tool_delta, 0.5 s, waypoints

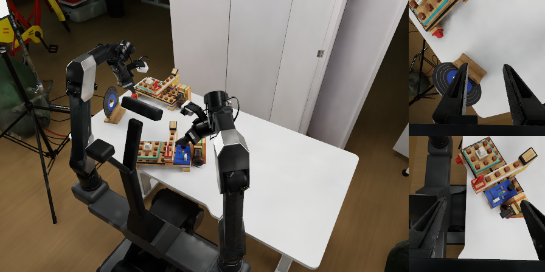R -64 770 811, -64 65 40, 53 1 85, 93. L -323 825 1173, 17 92 36, 40 27 -88, 47. Camera 1042, 0 69 72, 100 0 0

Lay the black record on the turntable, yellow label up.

R500500500500500500501 L458464493507503455501
